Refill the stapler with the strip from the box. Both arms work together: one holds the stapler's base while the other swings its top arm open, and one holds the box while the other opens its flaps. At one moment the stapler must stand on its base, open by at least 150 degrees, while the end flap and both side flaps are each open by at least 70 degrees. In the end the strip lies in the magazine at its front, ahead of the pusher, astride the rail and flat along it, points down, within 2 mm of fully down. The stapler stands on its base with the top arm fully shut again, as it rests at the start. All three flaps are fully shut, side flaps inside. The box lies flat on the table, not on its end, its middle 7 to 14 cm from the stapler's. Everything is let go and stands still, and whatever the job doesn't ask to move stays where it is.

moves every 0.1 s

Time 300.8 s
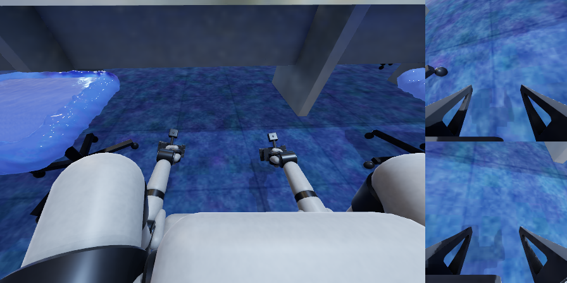C546 R582659384509568573598482504089e575603267 L445653385485563577597523500089e456602267

R500493500e500493500 L500493500e500493500
R500483502e500485501 L503485501e501486501
R499476503e500481501 L503479502e500481501
R499475503e500480501 L504476503e501480501
R499474504e500478501 L503476502e501479501
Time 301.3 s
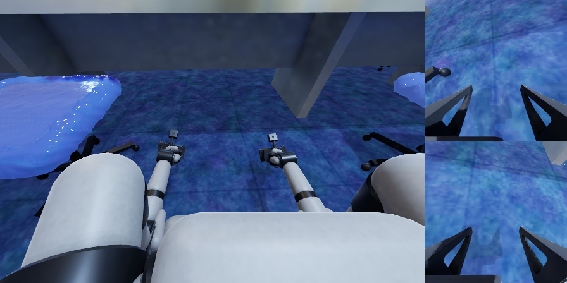C547 R582659383509568573598482505089e576602266 L444652383485563576597523500089e457602265

R500473503e500478501 L504476502e501478500
R500473503e500478501 L504476502e501478501
R499473504e500478501 L503476502e501478501
R499474503e500478501 L504476502e501478501
R500474503e500478501 L504476502e501478501
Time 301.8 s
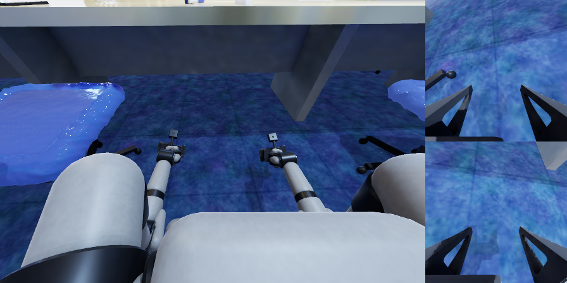C546 R584659382509568573598482504089e577602265 L446652382485563576597523500089e458601264

R500474503e500478501 L503476502e501478501
R499475503e500478501 L504476502e501478501
R499475503e500478501 L504476502e501478501
R500474503e500478501 L504476502e501478501
R500474503e500478501 L503476502e501478501
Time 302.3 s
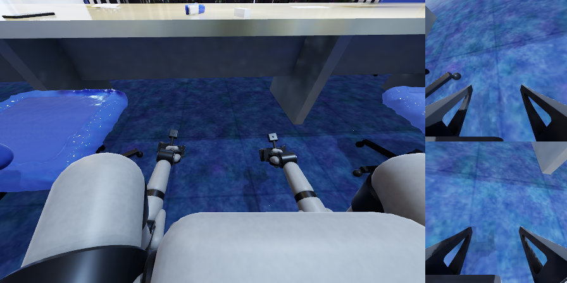C546 R578661386509568573598482504089e571605270 L441655387485563576597523500089e452604269

R499475503e500478501 L503475502e501478501
R499475503e500478501 L504476502e501478501
R500474503e500478501 L504475503e501478501
R499474503e500478501 L503476502e501478501
R499475503e500478501 L503476502e501478501
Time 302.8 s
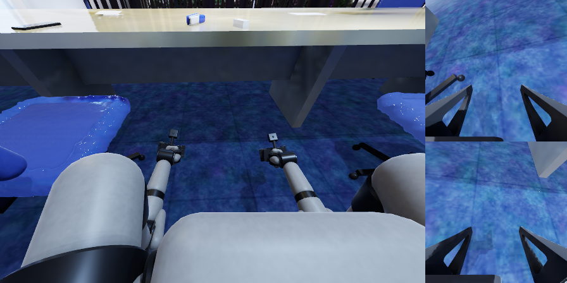C546 R582663379510568573598482504089e575606263 L445656381485563576597523499089e456605263

R500475503e500478501 L503476502e501478501
R500474503e500478501 L504476502e501478501
R499474503e500478501 L504476502e501478501
R499474503e500478501 L503476502e501478501
R500475503e500478501 L503477502e501478501
